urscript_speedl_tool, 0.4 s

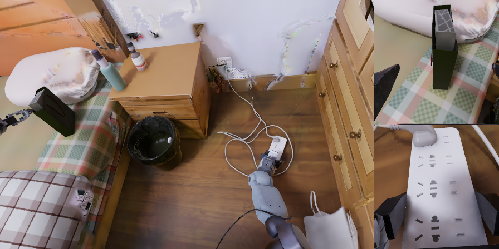R 197 1166 511, 40 61 68, 86 0 -51, 71. L -787 470 477, -29 53 80, 94 0 34, 101. Camera 1186, -21 81 55, 97 26 0

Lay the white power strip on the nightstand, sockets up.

speedl(in_tool([0.001, 0.000, 0.001, 0.00, 0.00, 0.00]), a=5) # right
rq_move(178) # right
speedl(in_tool([0.009, 0.002, -0.028, 0.00, 0.00, 0.00]), a=5) # left
rq_move(1) # left
